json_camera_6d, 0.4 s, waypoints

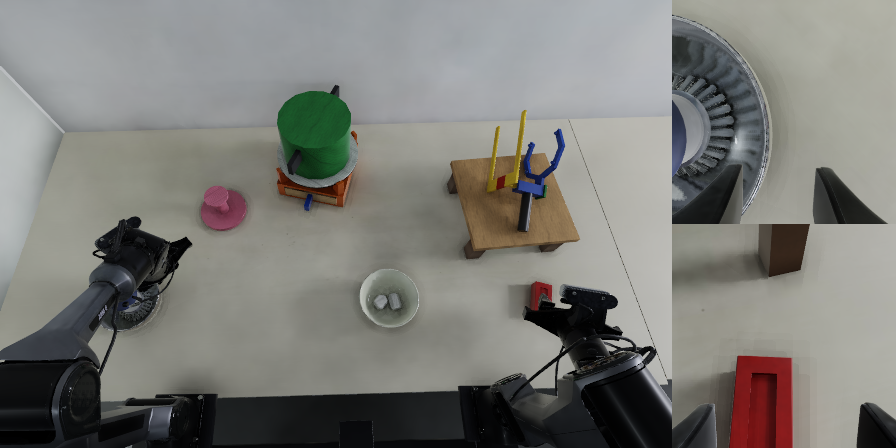R 457 163 785, 24 -34 91, 96 19 -19, 60. L -371 99 790, -33 27 90, 70 -57 43, 30. Camera 857, -1 -44 -90
{"right": {"position": [0.457, 0.163, 0.785], "rotation": [0.112, -0.922, -0.372, 0.964, 0.192, -0.186], "gripper": 0.060}, "left": {"position": [-0.371, 0.099, 0.790], "rotation": [-0.633, -0.774, -0.006, 0.699, -0.575, 0.426], "gripper": 0.030}}

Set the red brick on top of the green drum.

{"right": {"position": [0.447, 0.163, 0.786], "rotation": [0.160, -0.904, -0.397, 0.969, 0.221, -0.112], "gripper": 0.060}, "left": {"position": [-0.374, 0.107, 0.791], "rotation": [-0.638, -0.770, 0.010, 0.692, -0.568, 0.445], "gripper": 0.029}}
